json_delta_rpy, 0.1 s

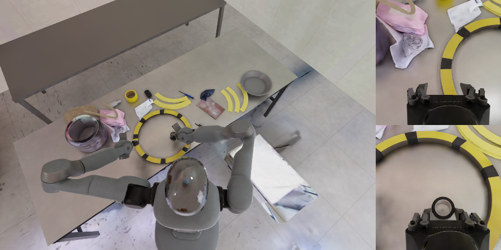R 485 135 68, 37 33 -87, 68 -73 1, 48. L 390 423 113, 48 14 -87, 26 -96 -1, 71. Camera -115 -12 1431, 45 3 -89, 6 -100 0

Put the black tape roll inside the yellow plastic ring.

{"right": {"position": {"x": -4.8, "y": 11.1, "z": -0.6}, "rotation": {"roll": -0.2, "pitch": 0.1, "yaw": 0.3}, "grip": 0.05}, "left": {"grip": 0.71}}
